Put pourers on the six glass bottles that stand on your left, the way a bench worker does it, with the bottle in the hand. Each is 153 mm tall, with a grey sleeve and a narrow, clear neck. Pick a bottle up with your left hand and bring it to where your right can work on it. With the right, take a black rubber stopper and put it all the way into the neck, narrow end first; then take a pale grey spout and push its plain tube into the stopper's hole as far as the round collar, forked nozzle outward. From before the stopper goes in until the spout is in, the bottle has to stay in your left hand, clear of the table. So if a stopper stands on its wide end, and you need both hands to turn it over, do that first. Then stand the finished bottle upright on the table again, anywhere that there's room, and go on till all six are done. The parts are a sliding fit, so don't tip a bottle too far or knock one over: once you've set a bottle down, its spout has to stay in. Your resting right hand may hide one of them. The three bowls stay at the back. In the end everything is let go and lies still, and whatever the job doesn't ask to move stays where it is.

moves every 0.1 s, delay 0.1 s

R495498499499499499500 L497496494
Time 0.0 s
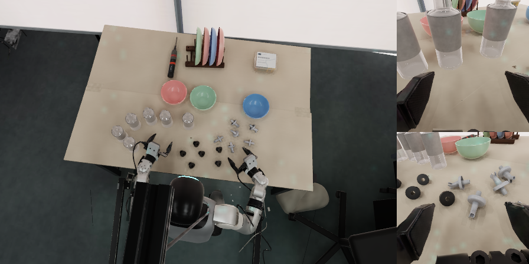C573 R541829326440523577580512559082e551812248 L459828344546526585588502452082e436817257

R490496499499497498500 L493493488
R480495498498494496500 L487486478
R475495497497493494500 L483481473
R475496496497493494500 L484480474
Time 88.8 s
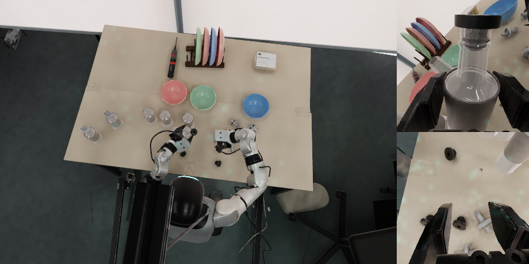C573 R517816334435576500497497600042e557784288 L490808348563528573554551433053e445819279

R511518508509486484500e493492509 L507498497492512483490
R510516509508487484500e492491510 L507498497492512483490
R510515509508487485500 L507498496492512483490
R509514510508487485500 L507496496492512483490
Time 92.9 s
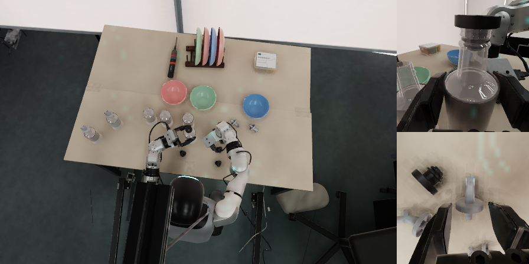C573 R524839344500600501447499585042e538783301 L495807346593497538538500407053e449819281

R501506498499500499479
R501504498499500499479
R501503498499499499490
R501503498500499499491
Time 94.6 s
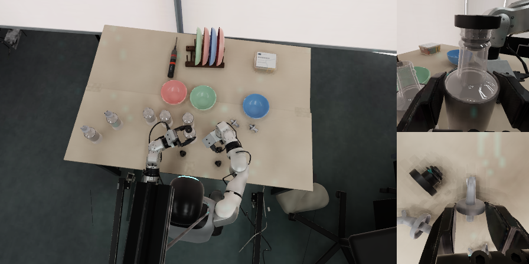C573 R524840344500600501446499584032e538783301 L495807346593497538538500407053e449819281

R501493498 L501500500
R499483496499502504490
R496474495501504508490 L502500501
R490469492502507515490 L502500501
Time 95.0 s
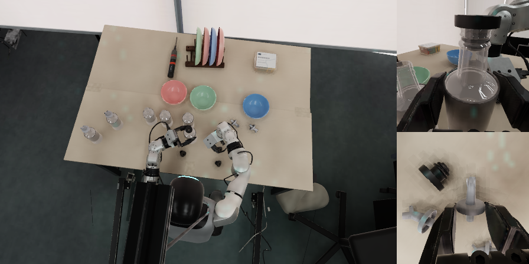C573 R526837343501600500448500585032e541782300 L495807346593497538538500407053e449819281

R485469488503508519490 L502500501
R483471486503509522490 L502501500
R481471485504510523490 L503501501
R479470487505510523490 L503500501499500500490
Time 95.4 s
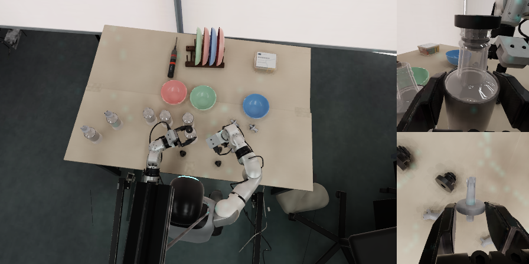C573 R524829339482598504460489591032e552780294 L495806346593497537537500407053e449819282

R479468488505510523490 L502500501
R479468490505510523490 L502501501
R480468490504510524490 L502500501
R480467491504510523490 L503500501500501500490
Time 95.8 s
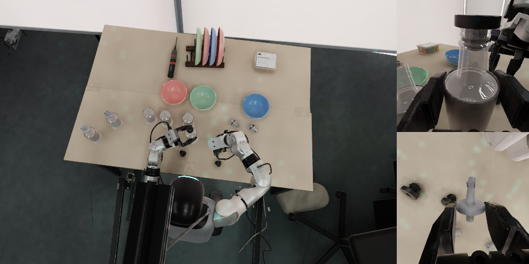C573 R519821334459590512477477595032e559779287 L496806346593497537537499407053e449819282

R480466492505510523490 L502501501
R479466494505510523490 L502501500
R480467495505511523490 L502501500
R481466496505511522490 L502501500
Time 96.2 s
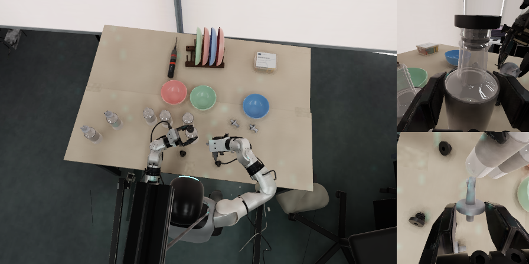C573 R513812331439576522497470595032e564780281 L497806346593497536536499407053e449819282

R483466496505511522490 L503500500499501500490
R484465498505510522490 L502500500
R486466499505511522490 L502500500
R488465500505511522490 L502501500
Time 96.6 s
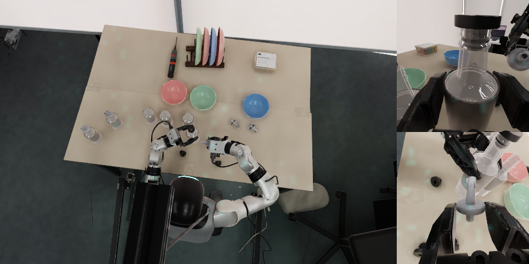C573 R507802330426558534518468593032e566782276 L497806346593498536536499407053e450819283

R489466500505511521490 L502501501
R491467502505511521490 L503501501
R491468504505510521490 L502501501
R491470507504510521490 L502501500499501500490
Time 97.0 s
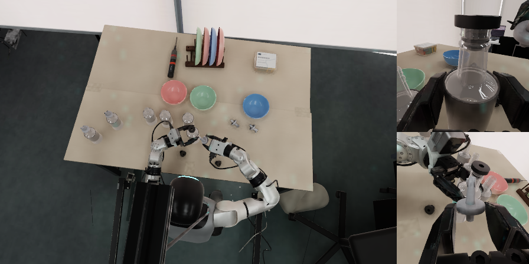C573 R504793331420537548539472588032e566785273 L498806346594498535535498406053e450819283

R490471509505510521490 L502501500
R489476512504511521490 L503501500
R487479514504511521490 L502501501
R485483516504510520490 L502501501
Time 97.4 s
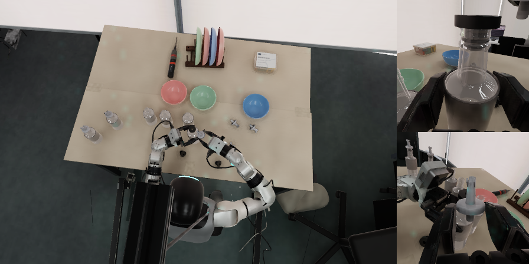C573 R500785336421514559557480580032e564791275 L499806346594498535535498406053e450819283

R486488515503509516490 L502501501
R490492514503508512490 L502501500
R493495511503507509490 L502501500
R494497509503505507490 L502501500499500500490
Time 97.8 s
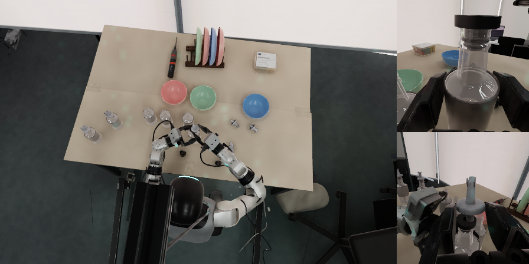C573 R494782341426498567567492574032e557798279 L499806346594498534534498406053e450819283

R495498507503504505490
R498499504502502503490
R500500501
R501502499 L502500501499501500490
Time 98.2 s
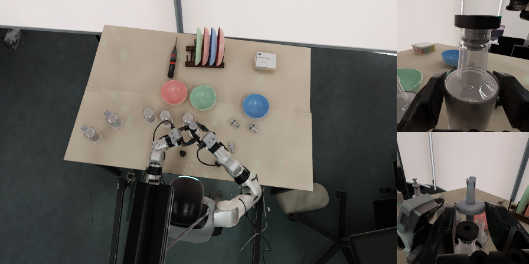C573 R493783344429493570571494571032e554801280 L499806346594498534534497406053e450819283

R500503498
R500502498
R500501498
hold
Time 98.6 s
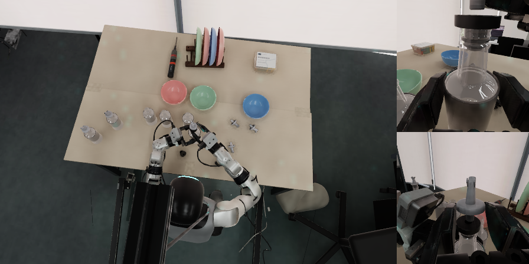C573 R493785344429493571571495570032e554802279 L500806346594498534534497406053e451818284

R500497498
R500497498
R500497498
R500496498
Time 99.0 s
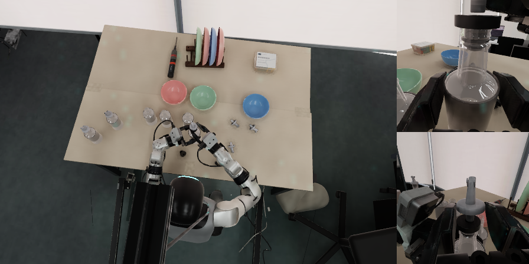C573 R493785344429493571571494570032e554803279 L500806346594498534534497406053e451818284

R500496499
R500498500
hold
hold
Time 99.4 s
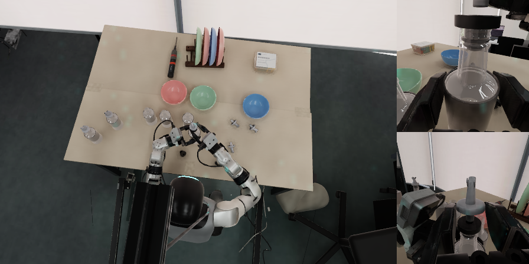C573 R493785343429492570571494571032e554803279 L500806346594498534534497406053e451818284

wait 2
R500501501
R499502502498500500490
R499502501
R498502500
R499503500
R499505500
